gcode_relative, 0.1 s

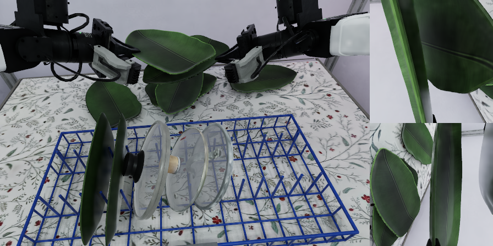R 531 -115 184, 39 83 -40, 25 32 91, 2. L 519 86 223, 53 -75 -40, -18 37 -91, 3. Camera 37 -11 486, 69 -1 -73, -6 -100 -3

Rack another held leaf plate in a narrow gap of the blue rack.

T1 G91 G1 X0.0 Y-0.4 Z0.0 A0.0 B0.0 C0.0 S0.0
T2 G91 G1 X0.4 Y0.1 Z-0.7 A0.1 B0.3 C0.0 S0.0
